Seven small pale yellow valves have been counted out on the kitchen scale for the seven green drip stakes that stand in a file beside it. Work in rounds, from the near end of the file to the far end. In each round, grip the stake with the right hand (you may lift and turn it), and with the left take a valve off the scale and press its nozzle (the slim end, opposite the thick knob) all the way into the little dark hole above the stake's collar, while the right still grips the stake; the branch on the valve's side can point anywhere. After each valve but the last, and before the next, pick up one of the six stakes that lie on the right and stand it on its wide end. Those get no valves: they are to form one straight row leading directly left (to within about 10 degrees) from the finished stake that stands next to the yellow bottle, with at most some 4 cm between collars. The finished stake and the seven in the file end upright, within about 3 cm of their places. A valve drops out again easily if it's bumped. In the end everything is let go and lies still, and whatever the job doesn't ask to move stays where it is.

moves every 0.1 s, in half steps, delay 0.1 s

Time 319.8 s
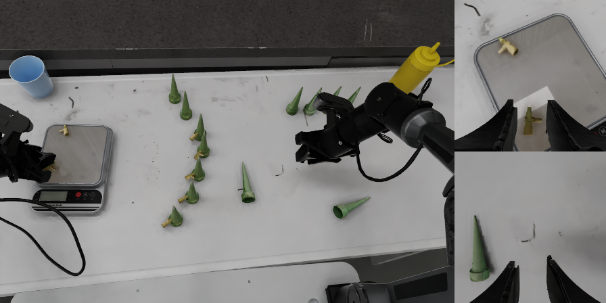C563 R555661327465594506594535497023 L422659326528582550588499453025

R557520454468540494505 L492512493
R555520454468540494500 L494512496
R555520454466542496500 L496510496
R554522452466542496500 L498508498
R554522452466542496500 L500506498
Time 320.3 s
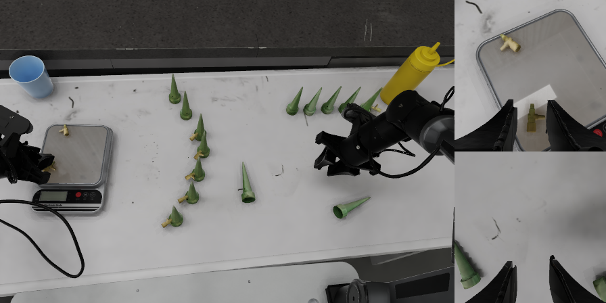C563 R565662323469595502588530463028 L421659325526582550588501453025

R552522450466542496500 L500504498
R552522450466542496500
R550522447464540497500
R550522447464540497500
R548524447464540497500
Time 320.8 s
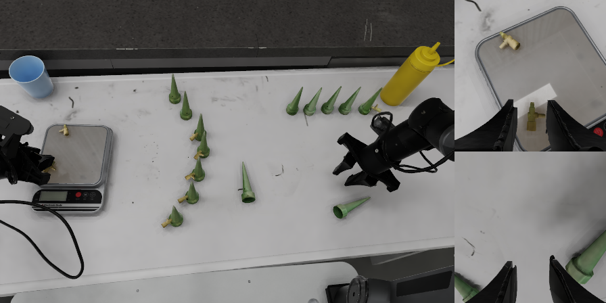C563 R576663318471596500572522434028 L421660325526583549588500452025

R544524449464538499500
R531522454468528500500
R525522456470522502500
R521520459474518502500
R521520461474516502500
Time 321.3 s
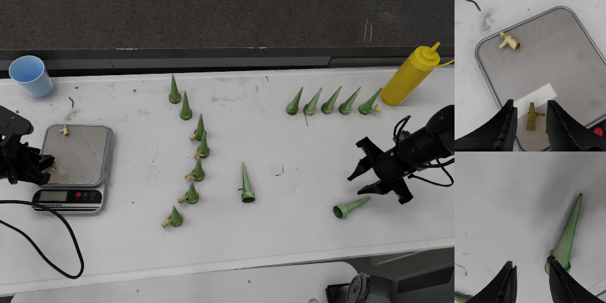C563 R583665315471596497553513416028 L421660325526583549588500452025

R519518463476514502500
R513516465476510502500
R513516465478510502500
R515516465478510502500
R515514465478510502500
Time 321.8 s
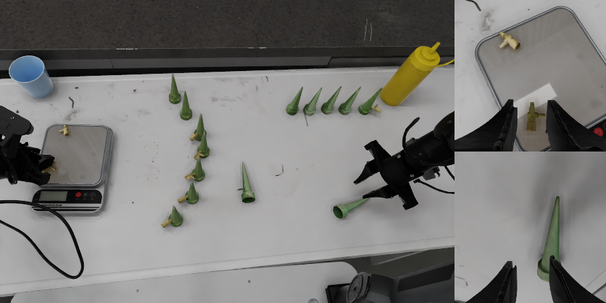C563 R587666313471595495543509410028 L421660325526583549588500453025

R508514469478504502500
R504514470480500503500
R502512474482498503500
R502512474484496503500
R502512474484496503500
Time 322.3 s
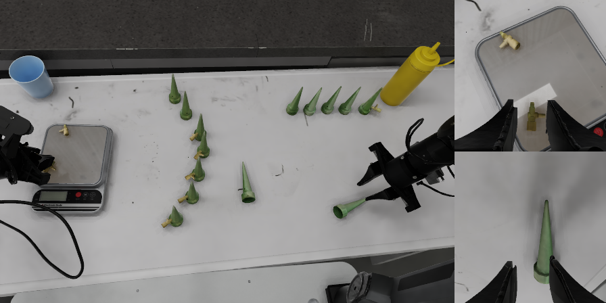C563 R588666312471595494538506408028 L421660325526583549588500453025

R502512474484496503500
R500510478486496503500
R499504488492498501500
R500502494
hold
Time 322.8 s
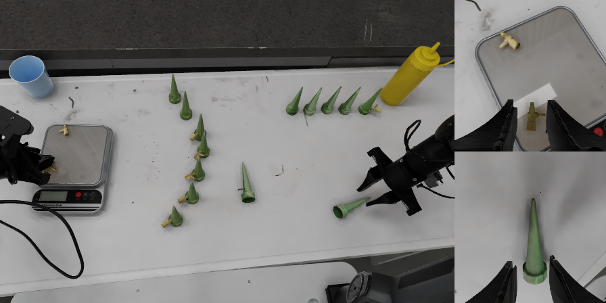C563 R588667309470594488540501408028 L421660325526583549588500453025

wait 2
R496510498
R492522495500498502500
R492532495
R490538495
R490536495
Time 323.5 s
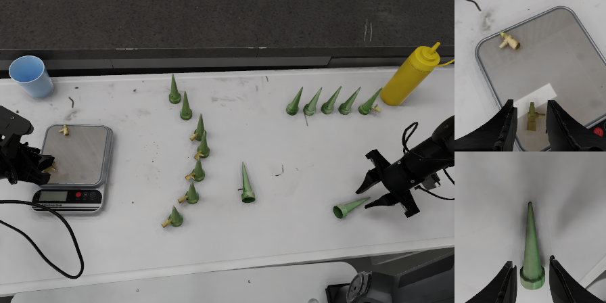C563 R588670308470594486540500408028 L421660325526583549588500453025

R490532497
R490524499
R490522499
R492520501
R492522499
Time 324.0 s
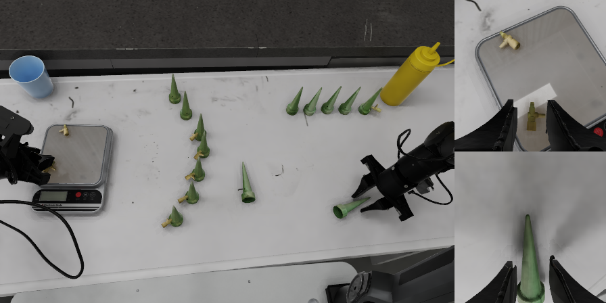C563 R588675308470594486540499409028 L421660325526583549588500453025

R492522499
R490516499
R490510499
R492506499
R492506497
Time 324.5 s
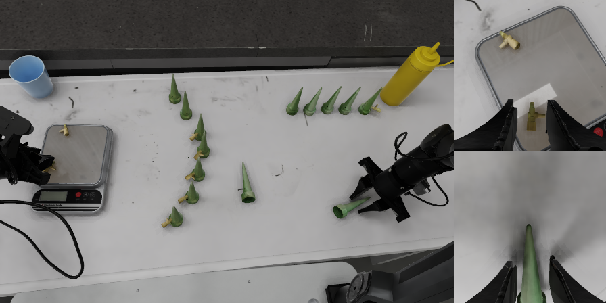C563 R588677308470594486541500409028 L421660325526583549588500453025

R492506497
R492504499
R496502500
hold
hold
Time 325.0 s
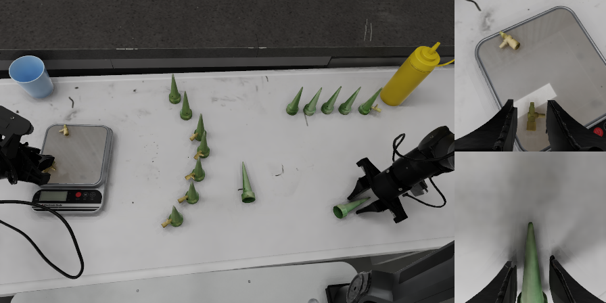C563 R587678308469594487541500409028 L421660325526583549588500452025

hold
R500500500500498500472
R500500500500498500472
R500500500500500500486
R500500500500500500489
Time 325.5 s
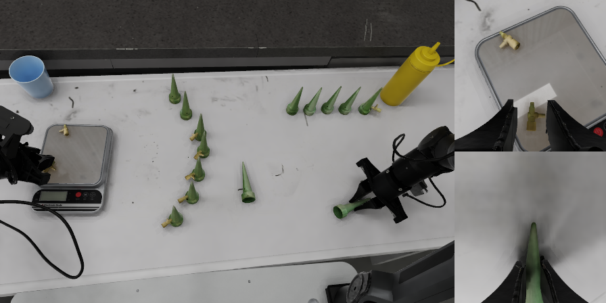C563 R587678308469594487542501409012 L421660325526583549588500452025

R500500500500500500489
R500500500500500500489
R500494500502500498490
R500488500504500498490
R500470504513498493490
R499454508523496488490
R495452518531490482490
R490460523534484478490
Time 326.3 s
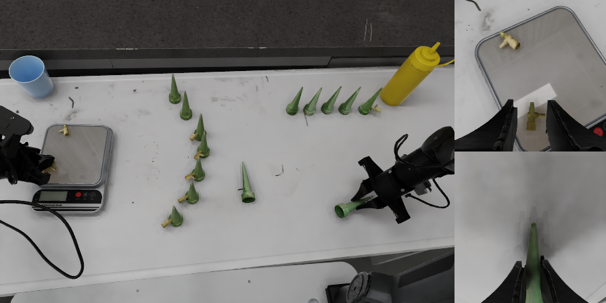C563 R587674308473596492543505410012 L421660325526583549588500452025

R488470533536478475490
R485474539538476475490
R487476545540474475490
R489476547542472473490
R490474551544472473490
